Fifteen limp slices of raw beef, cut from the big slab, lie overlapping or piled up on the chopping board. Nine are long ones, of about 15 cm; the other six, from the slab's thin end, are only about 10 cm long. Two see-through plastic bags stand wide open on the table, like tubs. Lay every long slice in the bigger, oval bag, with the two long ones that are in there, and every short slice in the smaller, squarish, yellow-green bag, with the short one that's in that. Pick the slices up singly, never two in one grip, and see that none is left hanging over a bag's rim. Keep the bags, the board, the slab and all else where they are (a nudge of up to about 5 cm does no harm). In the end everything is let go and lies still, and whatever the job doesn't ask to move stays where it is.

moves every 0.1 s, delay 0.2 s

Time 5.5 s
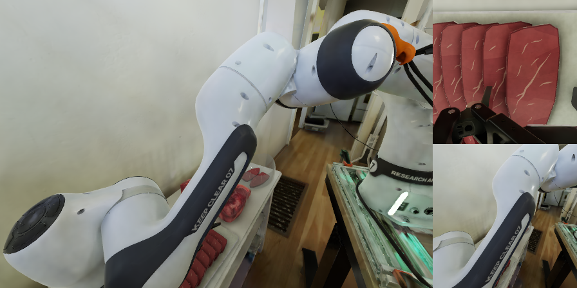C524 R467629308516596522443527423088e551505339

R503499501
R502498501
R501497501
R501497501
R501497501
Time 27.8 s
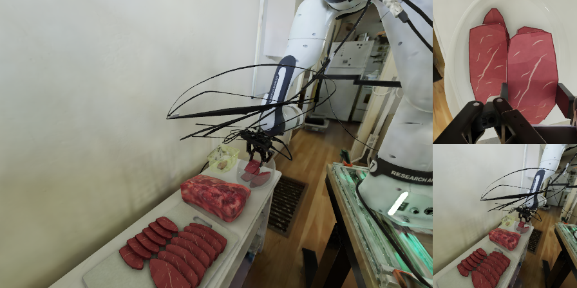C524 R555618441491599510427486567056e591454399

R488521508
R490514506
R491509504
R492508503
R492507502
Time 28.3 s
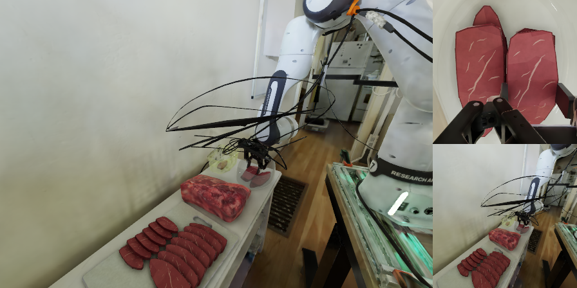C524 R553624442491599510427486567056e587461404

R493507502
R494507502499500501514
R496506501499500500511
R498504501499500500511
R500502500499500500505
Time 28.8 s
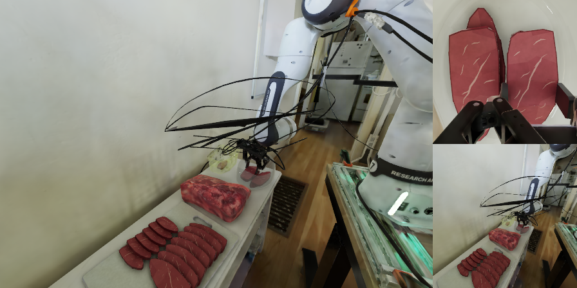C524 R551625443490599510427486567059e587463405

hold
R501499498
R501499499
R501499498
R501499498
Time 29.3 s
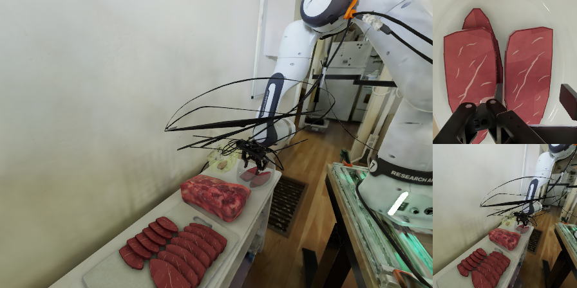C524 R551626443490599510428486568067e587464406

R501499498
R501499499
hold
hold
hold
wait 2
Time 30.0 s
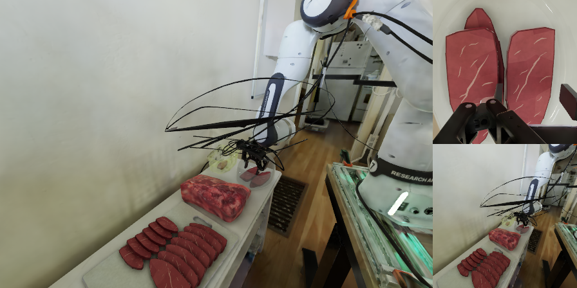C524 R551626443490599509427486567067e587463405

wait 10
R502490498
R503481497
R505456494
R507434491
R500424476501498499521
R492422461501496498521
R476440438501489496519
R463459421501483495510
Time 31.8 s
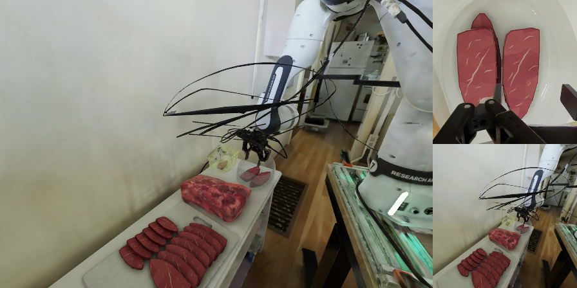C524 R550608440490599509426487566078e592450394

R455479413501477494500
R452492414502474493500
R451498419502471492500
R449500424502469491500
R446500428502467491500
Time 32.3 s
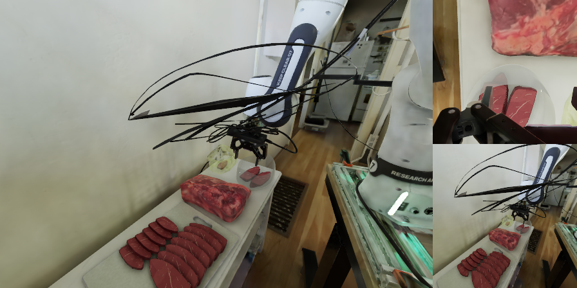C524 R536598410495600507411493545088e593440373

R441500431503466491500
R438503430503465491500
R436506427502464490500
R435510425502462490500
R434512424501461490500
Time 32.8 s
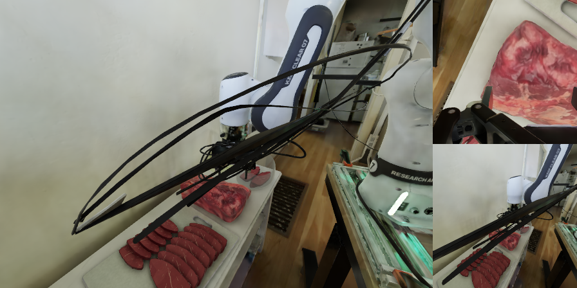C524 R517595376506599509400506500088e586441360

R433513423501461490500
R432514422501462490500
R431515420500463490500
R430517418500464490500
R432519420500468491500
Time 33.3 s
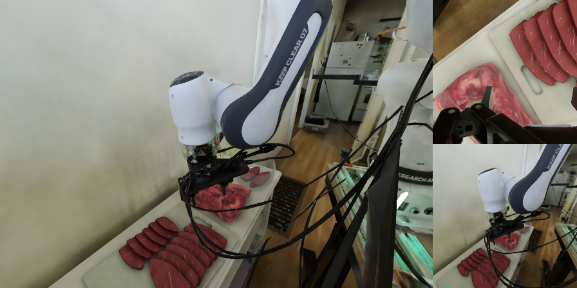C524 R497593346513598515412518455088e576450350

R434522422500471491500
R443525434499476493500
R451528444499481494500
R464537463499486496500
R475543477499489497500
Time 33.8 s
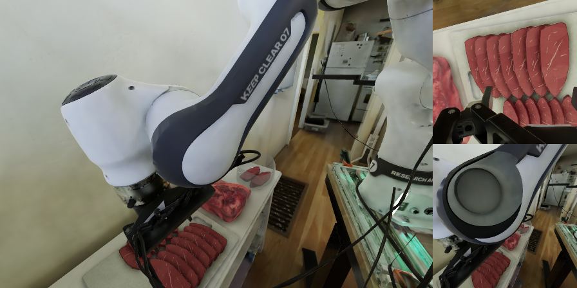C524 R479594320516596521433526431088e565464341

R484544487498492497500
R489542491498494498500
R491531492498495499500
R492522492498496499500
R492516492498496500500
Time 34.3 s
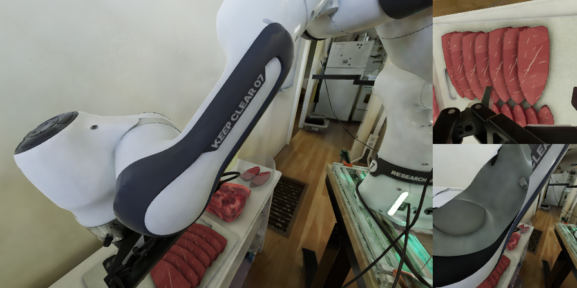C524 R475604317518596523438529427088e559475337

R493513492498496500500
R494513492498496500500
R495513492498496499500
R496513493498496499500
R497510493
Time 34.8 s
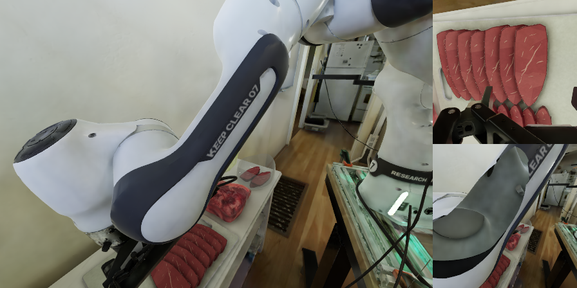C524 R474605316517596523439528426088e558478337

R498506494
R499501496
R500498498
R500497499
R501498501
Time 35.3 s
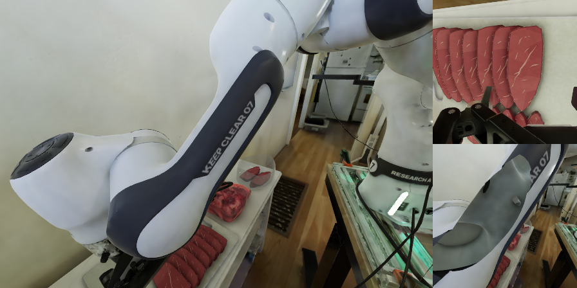C524 R473609314517596522442528424088e557481336

R502498502
R502499502
R502499501
R502499501
R502499500
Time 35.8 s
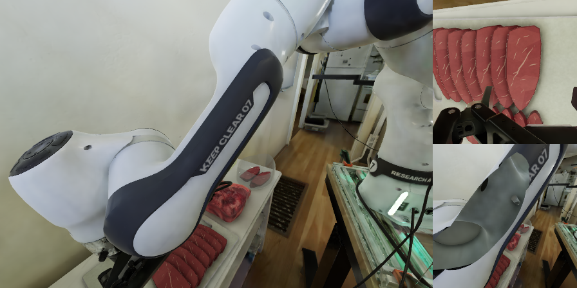C524 R473609314517596521441528424088e557481336

R502499500
R502499500
R503506502
R504514504
R507531508
R508547511500501501500
R508552511
R507551509
R504539506
R501528503
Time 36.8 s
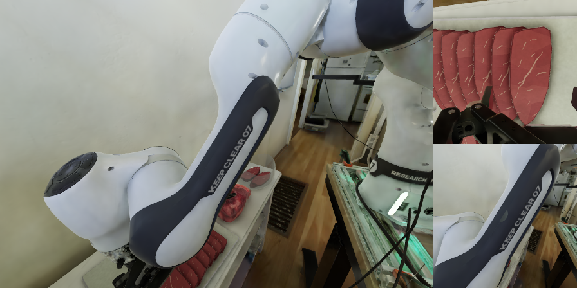C524 R476622318517596521441527424088e555485336

R498516501
R496509500
R495505499
R495504499
R495504499
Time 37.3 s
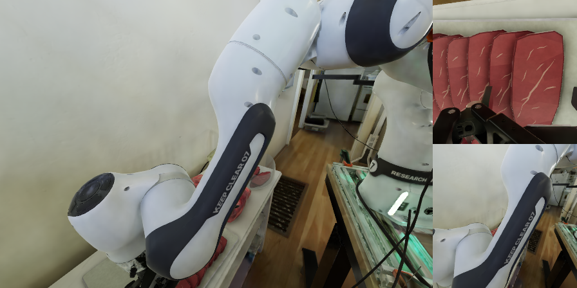C524 R477627319517596521441527424088e554489336

R496504500
R497504500
R498503500
hold
hold
hold
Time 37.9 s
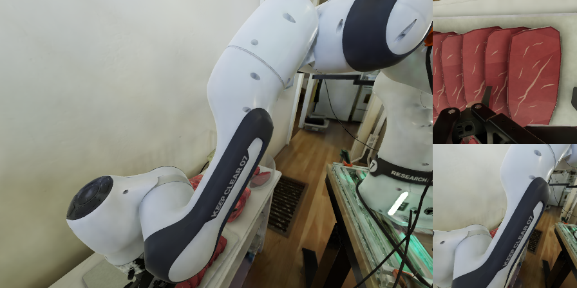C524 R476629319516596521440527424088e554490336

R502498500
R502498500
R502498500
R502498501
R502498501
R502498501
R502499501500500499491
R502499501500500499491
R502499501500499500460
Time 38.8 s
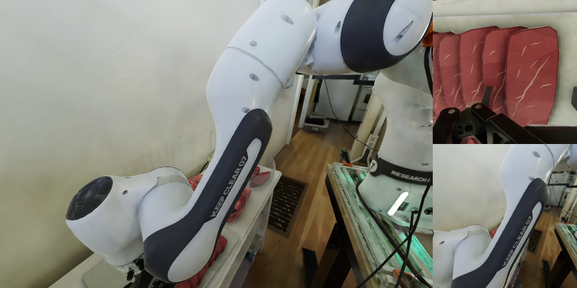C524 R476629319516596521440527424087e554491336

R501499500500499500463
R501499500500499500465
R501499500500500500474
R501499500500500500483
R501499500500500500486
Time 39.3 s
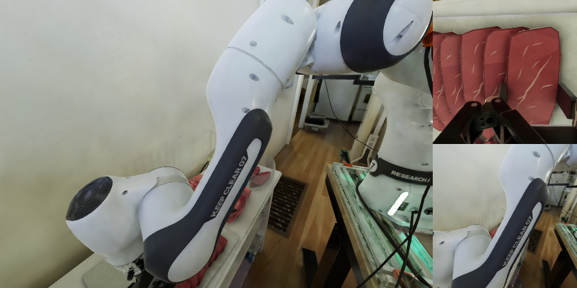C524 R476629319517596521441527424056e554491336

R501499500500500500486
R501499500500500500486
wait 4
R501492500
R501484500
R500464500499500501490
R500446499498500501490
R504427503495500503490
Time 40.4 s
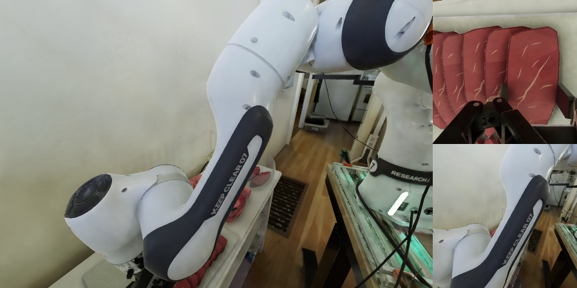C524 R475626319516596521440526424056e555486337

R509415507492500504490
R524422526489499506490
R537435542487499507490
R549461558487499507490
R557480565487499507490
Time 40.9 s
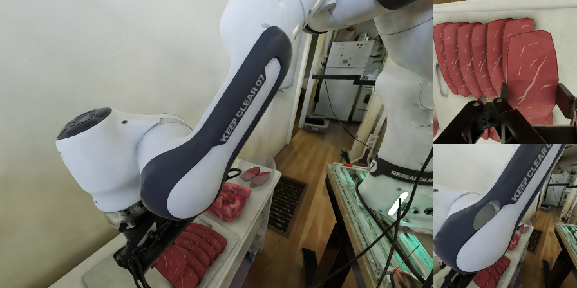C524 R476599323509599514439517423056e563468344

R553492558489499507490
R546496548491499506490
R531496530493499505490
R518494516494499504490
R506493504496500504490
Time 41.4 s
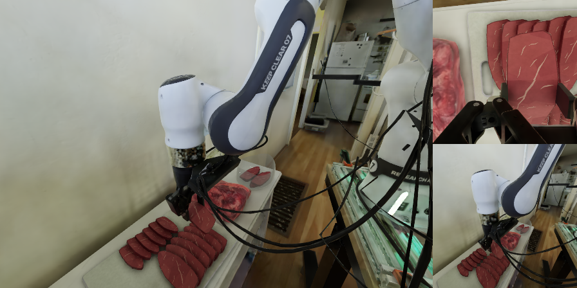C524 R494596347504600504438505422056e575450356

R498493499497500504490
R493494497497500503490
R491495497498500503490
R490496498498500503490
R490497498498500503490
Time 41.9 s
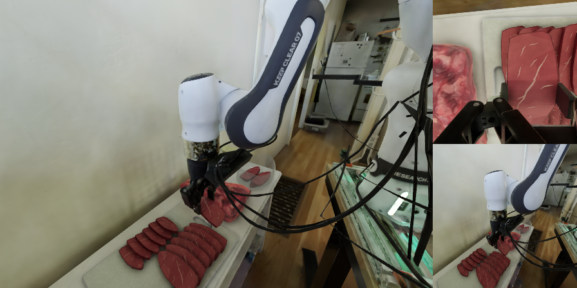C524 R498595348502600502438503421056e578447358

R491498499
R494498500
R496499500
R497500500
R497500500
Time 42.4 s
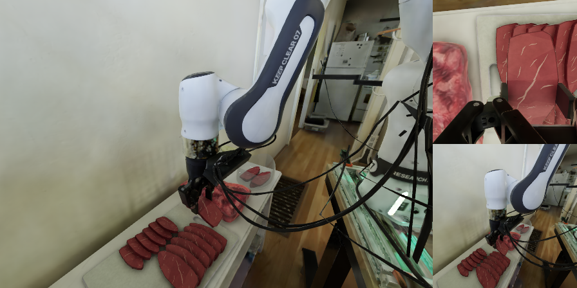C524 R496594348500600500438500421056e578447358

R498500500
R498500500
hold
hold
hold
hold
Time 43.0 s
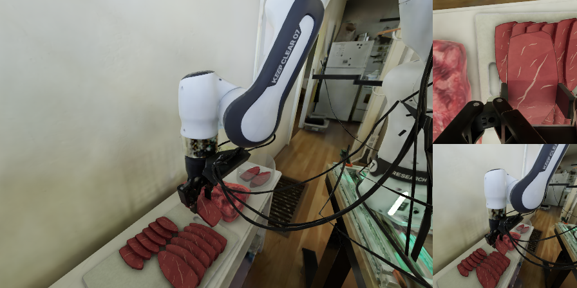C524 R495594348499600500438500422056e579447359

hold
R505502507500502499490
R511502515500505499490
R526502535500513498490
R541501552500521497490
R554499568501531497490
R561495576501539497490
R565493577502545497490
R566492576502548497490
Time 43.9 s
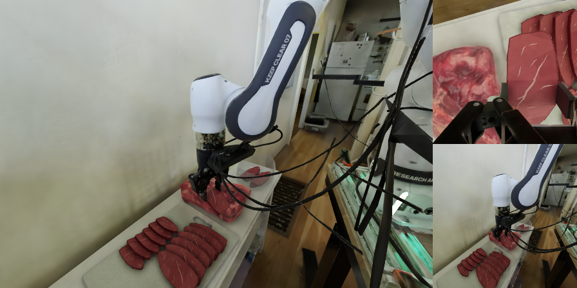C524 R506596367504600499420503440056e582445364

R565492573502551497490
R564493572502553497490
R563494571502553497490
R563494571502552496490
R562495571502550496490
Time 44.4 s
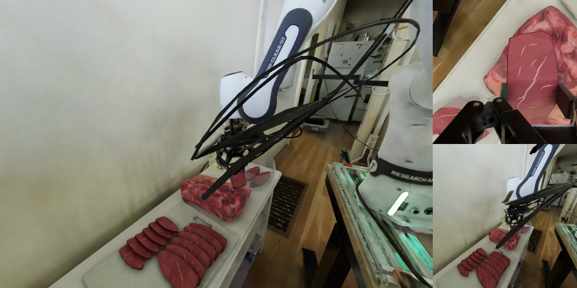C524 R529596399509600496400508499056e590441371

R561495571501548495490
R558500566501543496490
R554504562500538496490
R542526544500528497490
R532548529500520497490
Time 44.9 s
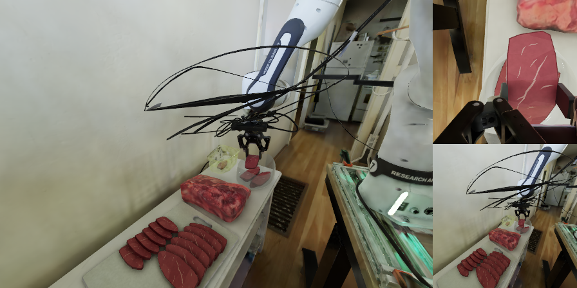C524 R552595428509599492416512553056e594441379

R519568512500512497490
R510580502501505497490
R504573499
R501561499
R500543502
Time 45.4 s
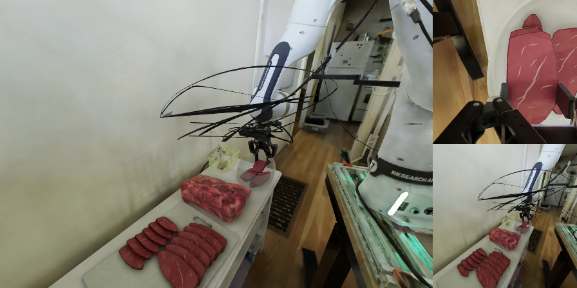C524 R562611433510599490427514567056e589448388

R499530505
R498517506
R498509505
R498505504
R498503503
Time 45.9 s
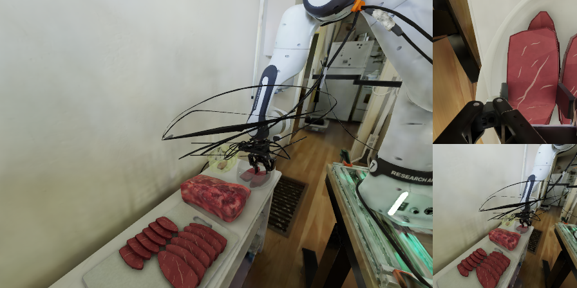C524 R562625432511599490427515567056e581459395

R499503503
R499503503
R500503502501500501514
R500503501500500500511
R501502501500500500511
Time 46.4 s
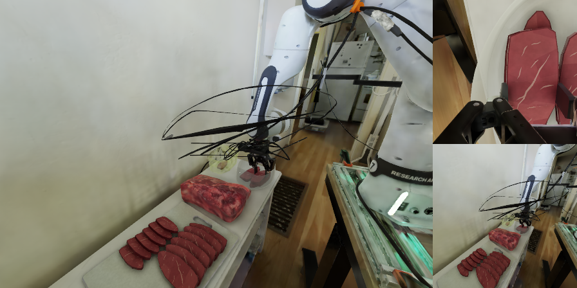C524 R562626433511599491427514567056e581459395

hold
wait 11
R499491500
R498482501
R495457503
R493433504
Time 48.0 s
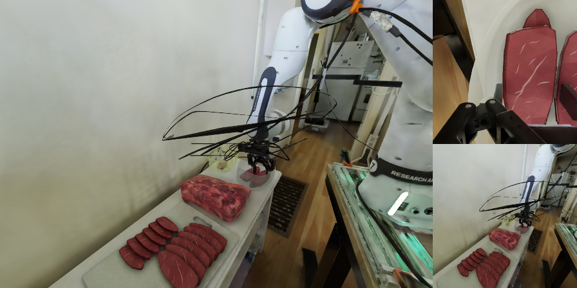C524 R562626433510599491427514567067e581459395

R485420490499498499521
R478416474499498499521
R467433446499492498519
R461453426500486497510
R457473415500480496500
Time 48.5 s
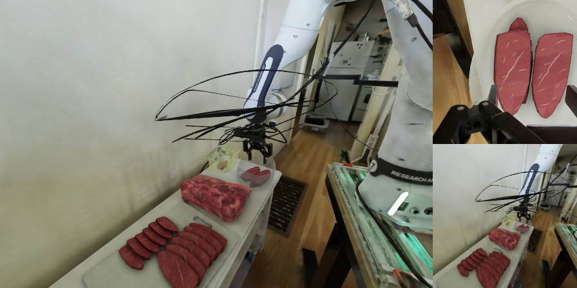C524 R553604433510599491424513563086e587448384

R457487412501476495500
R457494414501473495500
R457495419501471495500
R455495423501470495500
R451495427502468495500
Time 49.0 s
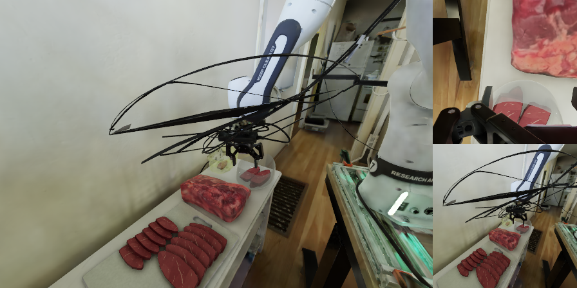C524 R533599400515599495407515534088e587443370

R448497428503467495500
R447500429503466494500
R446502429503465494500
R445503430503464494500
R443504431503464494500
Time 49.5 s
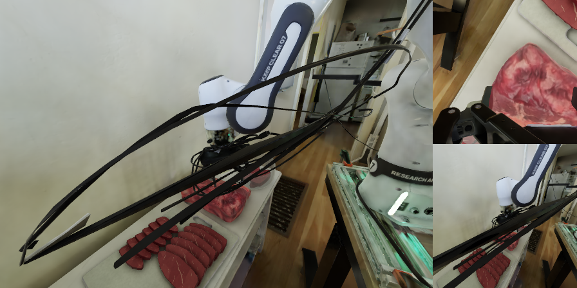C524 R514597369518598503402518491088e581446359

R442504432503465495500
R441508432503466495500
R441512432504467495500
R445528438504469495500
R448542444504472496500
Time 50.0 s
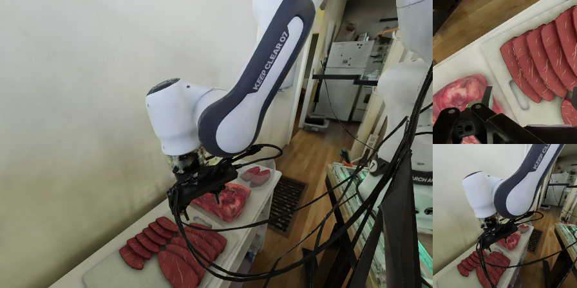C524 R494597339518598512417522449088e570456349

R462562465504476496500
R474576483504479497500
R485572499504486497500
R489562506503492499500
R490543507503496500500
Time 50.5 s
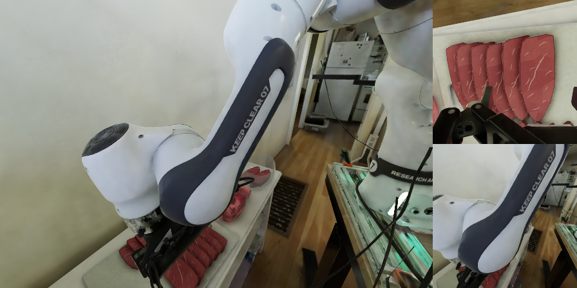C524 R483616323518597518437526427088e559474340

R490527506503497501500
R490513505503498502500
R491504505503498502500
R493500505503498502500
R494499505503498502500
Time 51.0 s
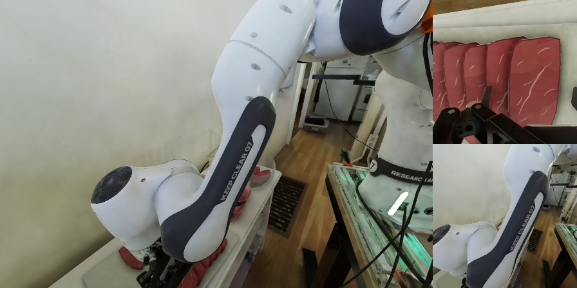C524 R482629323519596518439526425088e555485339

R496500506503498501500
R497500506503499501500
R498500505503499501500
R498500503
R499501500
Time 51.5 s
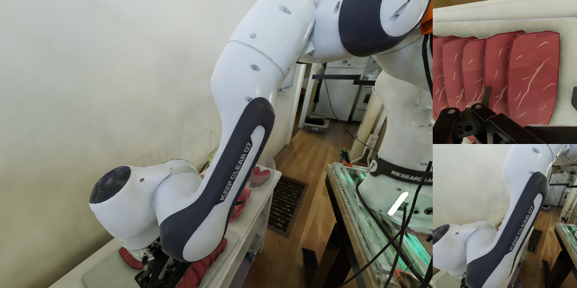C524 R481628324518596520440526424088e554486339

hold
hold
hold
hold
hold
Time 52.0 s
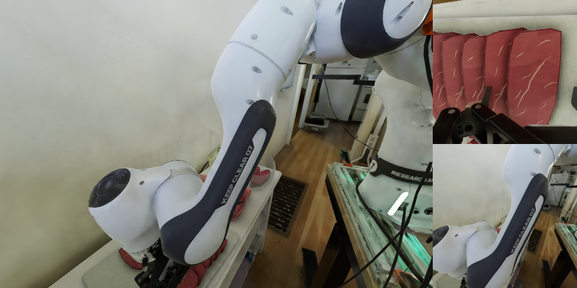C524 R480629324517596521441527424088e554486339

hold
hold
hold
hold
hold
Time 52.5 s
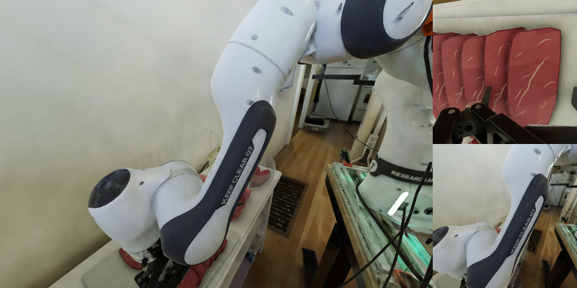C524 R480629324517596521440527425088e554486338

R500500500
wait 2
R500500500500500500491
R500501500500500500491
R500501500500500500460
R500500500500500500463
R500500500500500500465
R500500500500500500474
R500500500500500500483
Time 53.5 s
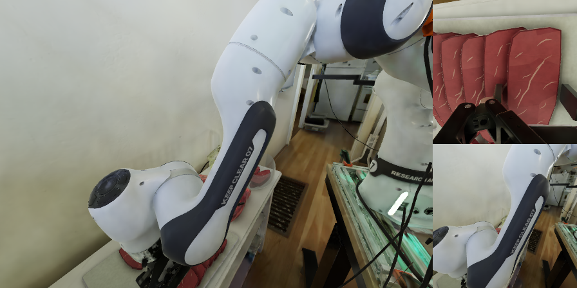C524 R480629324517596522440527425059e554486338

R500500500500500500486
R500500500500500500486
R500500500500500500486
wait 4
R500493500
R499486500
R499464499499500500490
R500443499498500501490
R504421503495500503490
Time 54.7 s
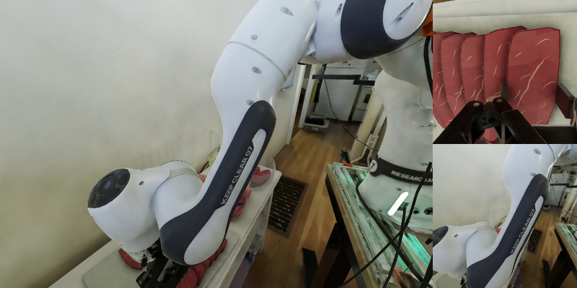C524 R480628324516596522440527425056e555485339

R511407508492500505490
R530414527489500505490
R546426543487499506490
R560452557486498507490
R568472565486498507490
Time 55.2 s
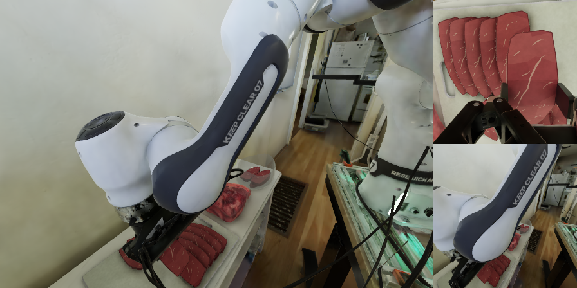C524 R476604327510598517437519425056e561469344

R566486558488498506490
R560490548490498505490
R545490529493498505490
R533489516494498504490
R521488504496498503490
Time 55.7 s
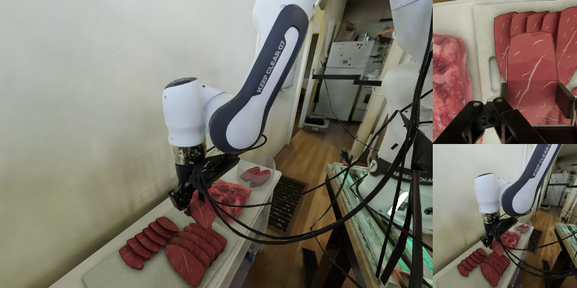C524 R494598352503600504436505423056e574451358

R514488498497498503490
R509489496497498502490
R507490496497498502490
R506491498498499502490
R506491499498499502490
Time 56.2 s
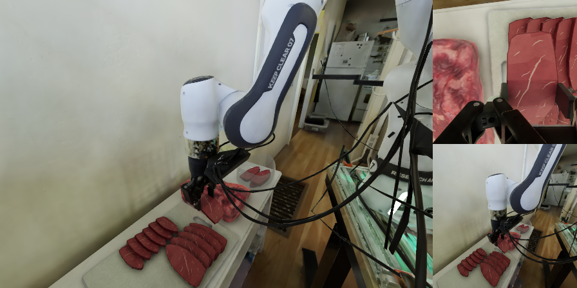C524 R497597354502600502437503423056e578448360

R506492500
R505494500
R503496500
hold
hold
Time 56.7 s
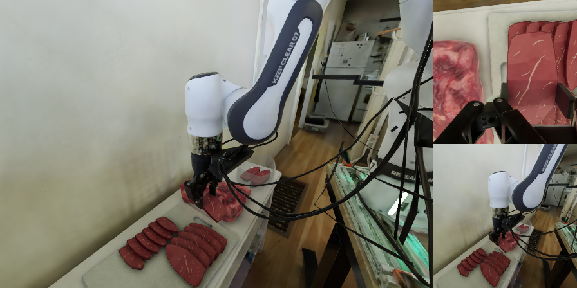C524 R499594353500600500437500422056e580446360

R498502499
R498502500
R498502500
R498502500
R498502500
R498502500
R498502500
R498502500
R502502507500503500490
R507502514500505500490
R520502534500514501490
R533501551500521502490
R546499568501532503490
